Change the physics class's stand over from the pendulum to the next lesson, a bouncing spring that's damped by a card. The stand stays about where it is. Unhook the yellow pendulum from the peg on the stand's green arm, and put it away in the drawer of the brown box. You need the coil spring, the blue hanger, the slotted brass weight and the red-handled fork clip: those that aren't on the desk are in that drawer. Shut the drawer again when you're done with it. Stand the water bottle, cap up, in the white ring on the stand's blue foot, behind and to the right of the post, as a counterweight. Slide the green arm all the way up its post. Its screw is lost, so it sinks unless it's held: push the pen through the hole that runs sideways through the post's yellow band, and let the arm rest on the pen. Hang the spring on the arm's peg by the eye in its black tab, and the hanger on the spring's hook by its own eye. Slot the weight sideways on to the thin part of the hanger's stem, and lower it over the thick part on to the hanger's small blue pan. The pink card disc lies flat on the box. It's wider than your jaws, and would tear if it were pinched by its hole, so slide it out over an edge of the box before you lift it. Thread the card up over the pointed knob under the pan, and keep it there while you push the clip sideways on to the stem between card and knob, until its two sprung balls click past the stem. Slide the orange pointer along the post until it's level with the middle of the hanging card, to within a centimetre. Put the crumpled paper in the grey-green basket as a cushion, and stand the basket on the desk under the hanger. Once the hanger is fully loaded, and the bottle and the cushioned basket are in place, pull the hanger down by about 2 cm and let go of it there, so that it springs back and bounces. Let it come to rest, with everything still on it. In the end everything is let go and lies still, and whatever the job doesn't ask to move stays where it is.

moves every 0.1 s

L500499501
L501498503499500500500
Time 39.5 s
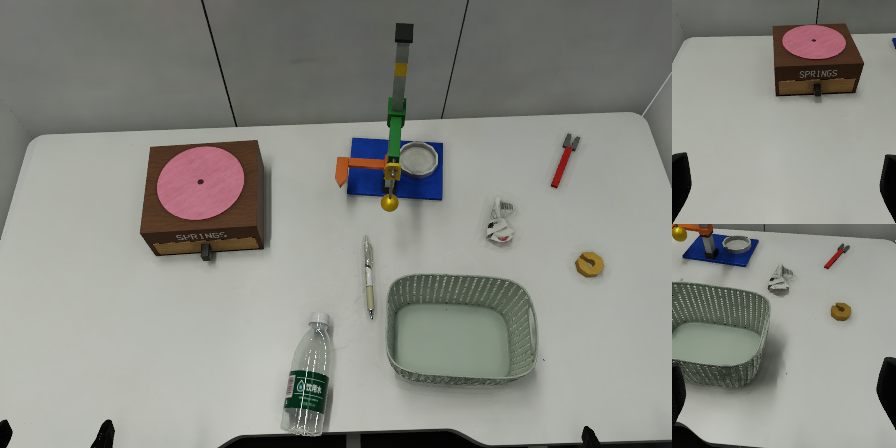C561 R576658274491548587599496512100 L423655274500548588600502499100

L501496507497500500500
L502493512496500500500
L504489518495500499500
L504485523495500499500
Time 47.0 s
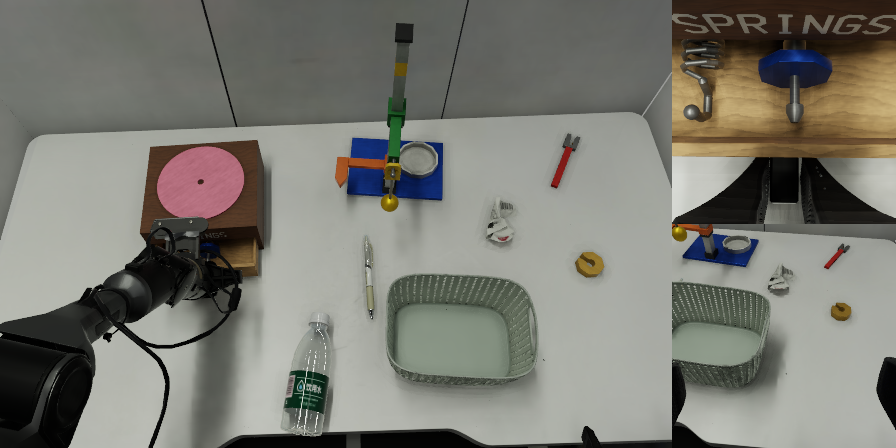C561 R576658274491548587599496512100 L442714338498593536600500505014

L502504452
L502504452
L502504451
L502504451498500499490
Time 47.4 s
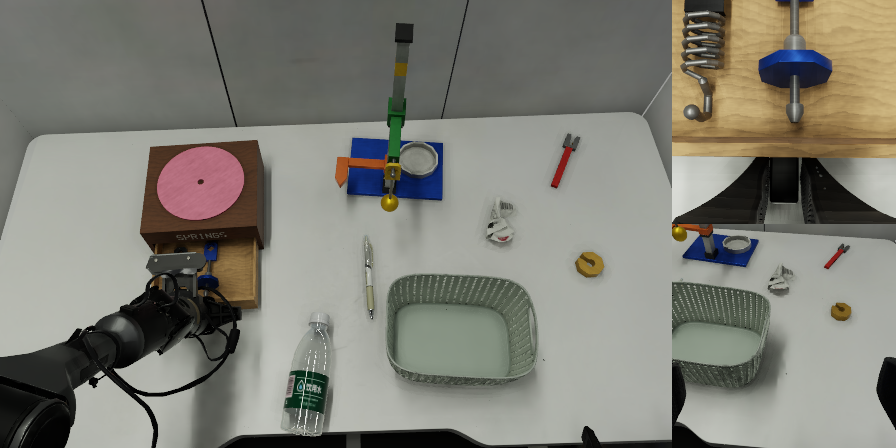C561 R576658274491548587599496512100 L443714324498593536600500505014

L502504458
L501504464
L501503476
L501503485
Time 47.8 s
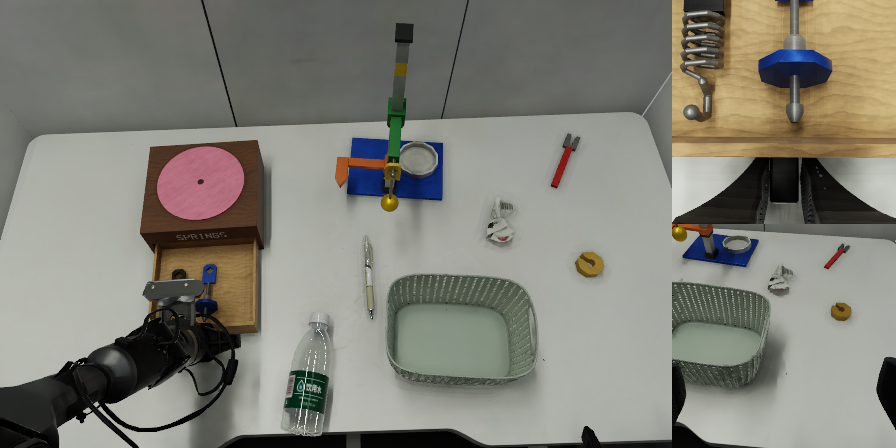C561 R576658274491548587599496512100 L443714316498593536600500505014

L500503491
L500503492
L500503492499500500531
L500503492499500500531
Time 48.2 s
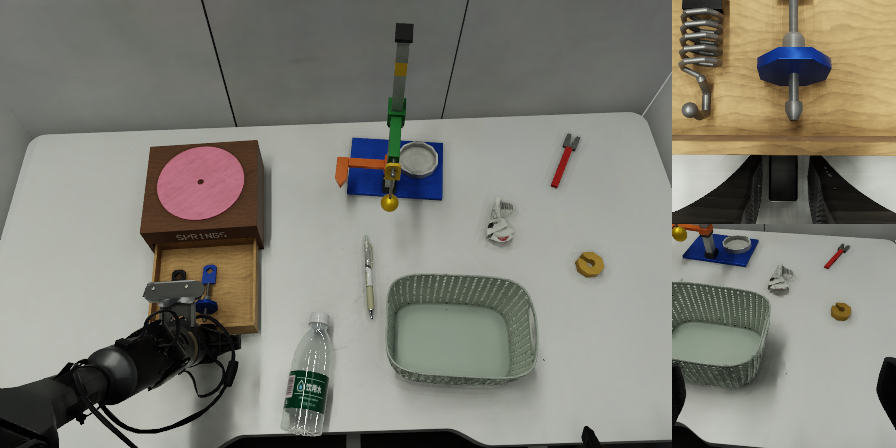C561 R576658274491548587599496512100 L443714315498593536600500505022

L500503493499500500522
L499502494
L499501495
L499502495
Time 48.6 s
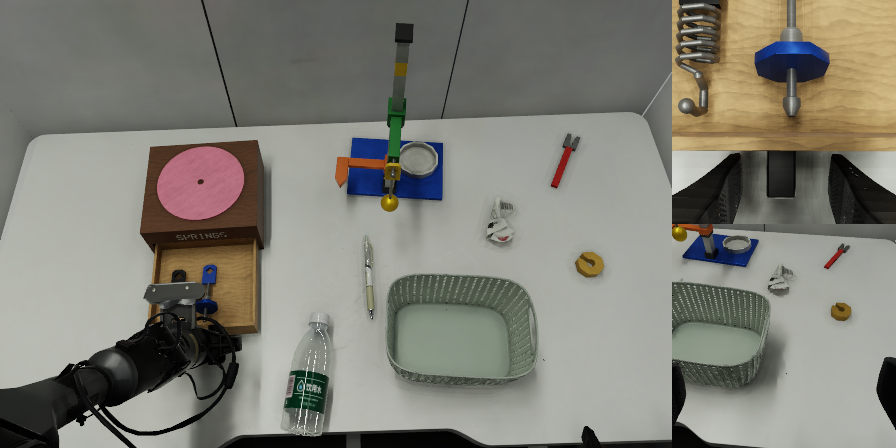C561 R576658274491548587599496512100 L444714315499593536600500505043

L499501495
L499488495
L498475495
L498461507498500501506
L496455519497499501506
